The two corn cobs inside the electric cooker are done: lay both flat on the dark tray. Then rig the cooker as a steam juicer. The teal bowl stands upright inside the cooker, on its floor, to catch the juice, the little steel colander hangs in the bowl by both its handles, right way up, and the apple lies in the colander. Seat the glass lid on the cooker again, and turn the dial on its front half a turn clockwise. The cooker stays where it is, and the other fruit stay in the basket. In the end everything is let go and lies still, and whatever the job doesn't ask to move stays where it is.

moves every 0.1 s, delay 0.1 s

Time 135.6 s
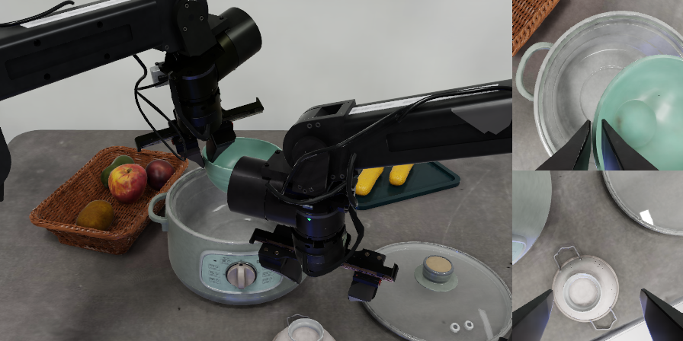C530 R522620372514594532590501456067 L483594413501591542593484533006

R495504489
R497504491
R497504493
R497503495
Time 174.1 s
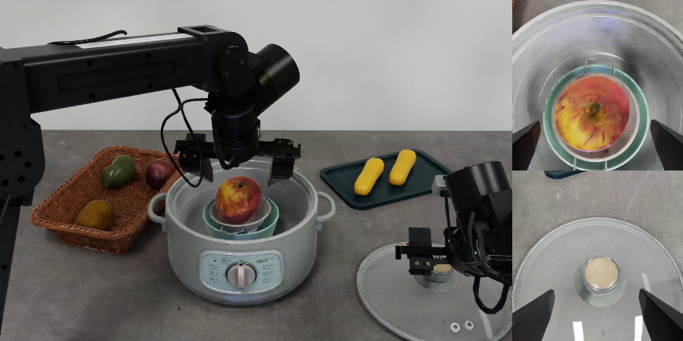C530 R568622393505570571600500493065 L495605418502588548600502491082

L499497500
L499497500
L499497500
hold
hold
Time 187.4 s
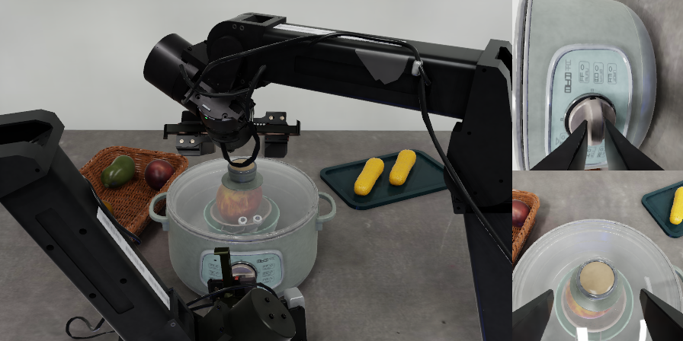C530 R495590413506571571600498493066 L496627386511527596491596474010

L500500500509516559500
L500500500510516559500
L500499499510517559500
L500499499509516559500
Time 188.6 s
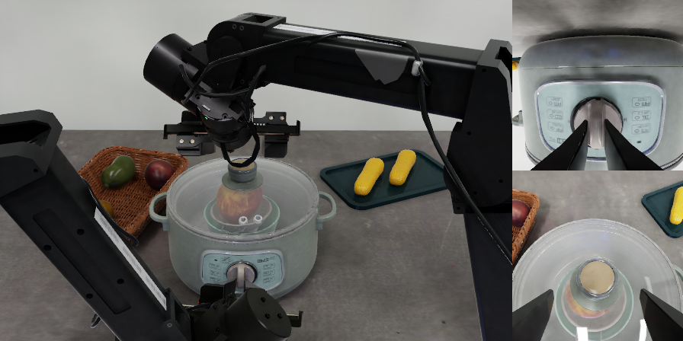C530 R495590413506571571600498493066 L495627386511527596401500511010

hold
L501500499500501500510
L501500499500500500510
L500500499500500500507
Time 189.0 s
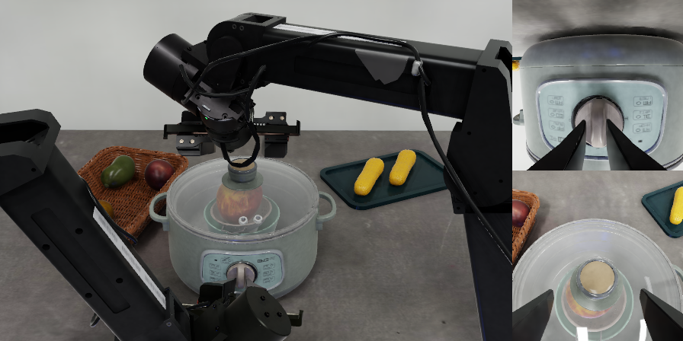C530 R495590413506571571600498493066 L495626386511527596401501511019

L498502499
L498502499
L499502499
L498495492496500502500
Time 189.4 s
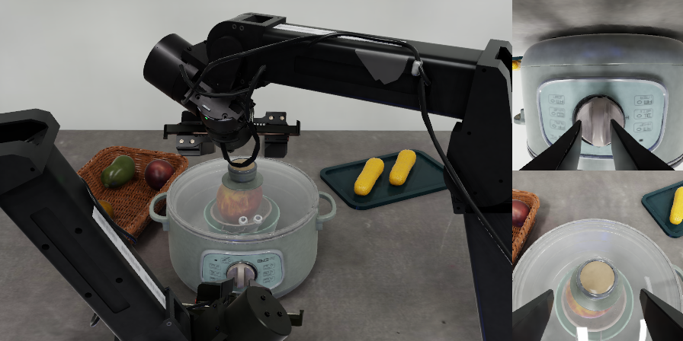C530 R495590413506571571600498493066 L495627386511527596401500512020

L497488485491500502500
L496486483488500502500
L494491483488500503500
L494497489492499503500
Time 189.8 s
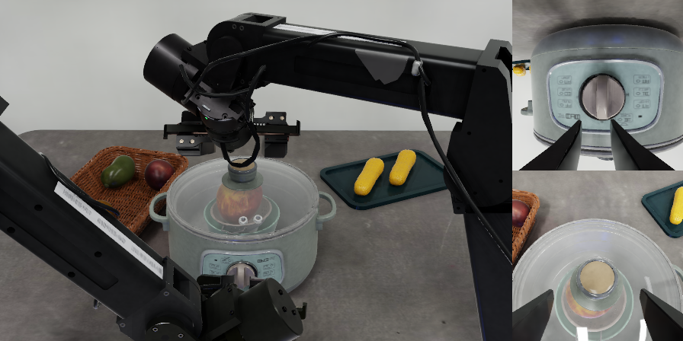C530 R495590413506571571600498493066 L495621380511538592401500512020

L496501496496499502500
L498502500
hold
hold
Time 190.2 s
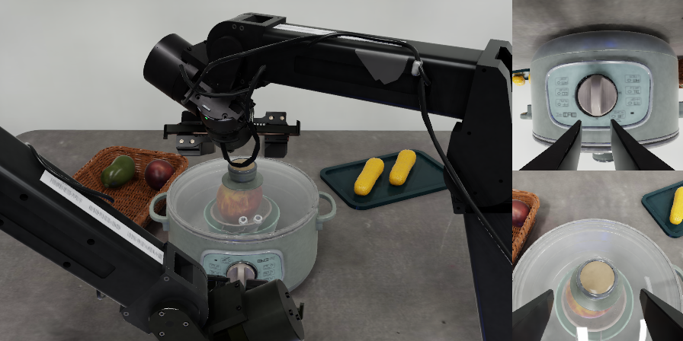C530 R495590413506571571600498493066 L494621379510541591401499511020

hold
hold
hold
hold
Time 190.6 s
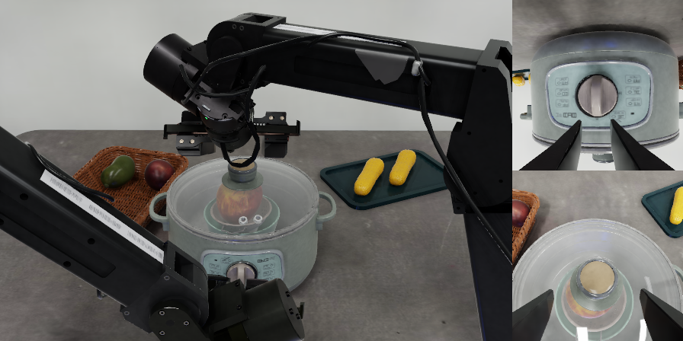C530 R495590413506571571600498493066 L494621379510542590401499511020

hold
hold
hold
hold
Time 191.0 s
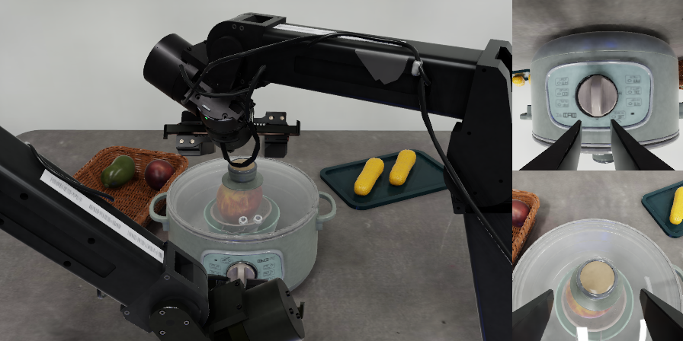C530 R495590413506571571600498493066 L494621379510542590401499511020

hold
hold
hold
hold
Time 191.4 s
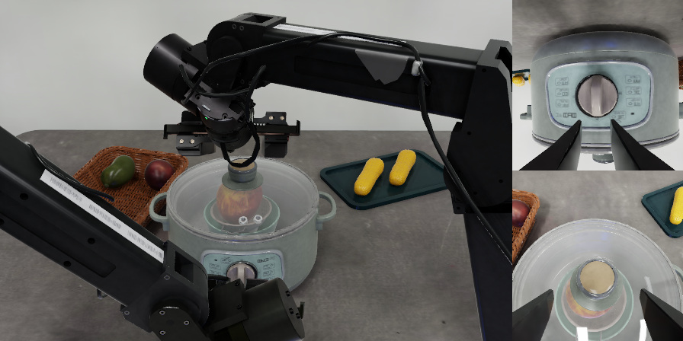C530 R495590413506571571600498493066 L494621379510542590401499511020

done
